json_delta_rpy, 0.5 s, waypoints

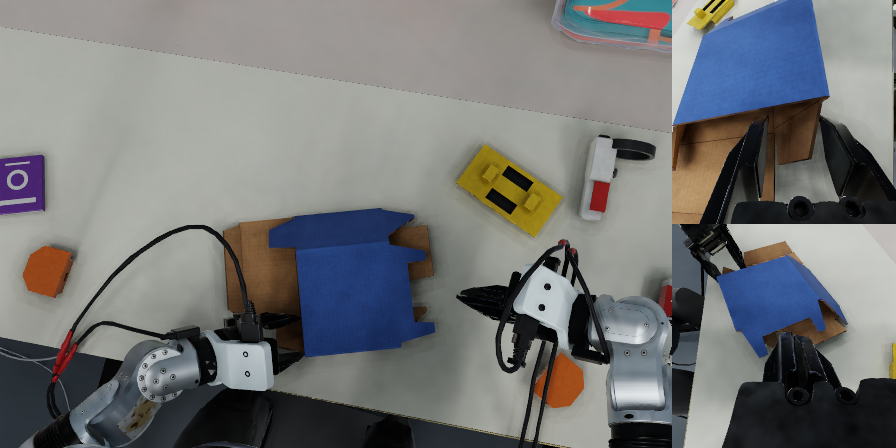R 271 -127 110, 2 86 -51, 100 -4 -2, 1. L 185 44 30, 48 -71 -51, -87 -35 -34, 35. Camera 115 -26 899, 24 7 -97, 28 -96 0

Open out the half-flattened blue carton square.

{"right": {"position": {"x": -0.2, "y": -0.6, "z": -0.3}, "rotation": {"roll": 0.1, "pitch": 0.1, "yaw": 0.0}, "grip": 0.02}, "left": {"position": {"x": 7.7, "y": -11.6, "z": -10.6}, "rotation": {"roll": 0.2, "pitch": 0.3, "yaw": 0.2}, "grip": 0.41}}
